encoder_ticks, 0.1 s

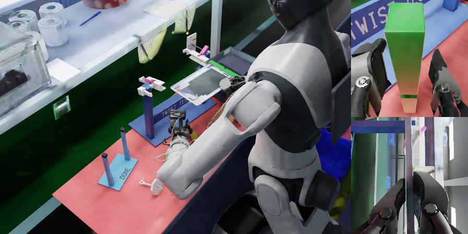R joints -85 -30 36 -140 -153 4 15, 269 3 297, 60 80 0, 0 0 100, 7. L joints 59 -38 -14 -92 46 2 29, 392 107 95, 66 -73 -17, -74 -67 -1, 45. Camera -311 890 1140, 49 -52 -69, -73 -69 0
1080,1705,2459,453,305,2090,2221,7,2723,1615,1891,1004,2576,2075,2377,45

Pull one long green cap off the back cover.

1080,1705,2459,453,305,2090,2221,0,2735,1645,1892,985,2576,2075,2392,45
